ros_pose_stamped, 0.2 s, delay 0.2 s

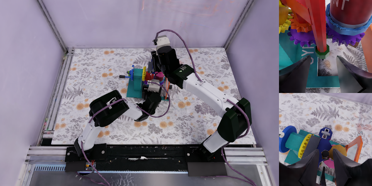R 401 -60 276, 87 23 -43, 27 -96 3, 27. L 371 -39 64, 98 -9 -19, -10 -99 -4, 45. Camera -194 15 965, 51 2 -86, 1 -100 -1
right_pose: {position: {x: 0.4013, y: -0.0597, z: 0.2764}, orientation: {x: -0.835, y: -0.125, z: -0.532, w: 0.059}}
right_gripper: {position: 0.0275}
left_pose: {position: {x: 0.3707, y: -0.0386, z: 0.0635}, orientation: {x: 0.771, y: -0.052, z: 0.635, w: 0.017}}
left_gripper: {position: 0.0450}

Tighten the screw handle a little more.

right_pose: {position: {x: 0.4023, y: -0.0598, z: 0.2774}, orientation: {x: -0.834, y: -0.123, z: -0.534, w: 0.059}}
right_gripper: {position: 0.0279}
left_pose: {position: {x: 0.3755, y: -0.0385, z: 0.0702}, orientation: {x: 0.765, y: -0.041, z: 0.642, w: 0.023}}
left_gripper: {position: 0.0000}
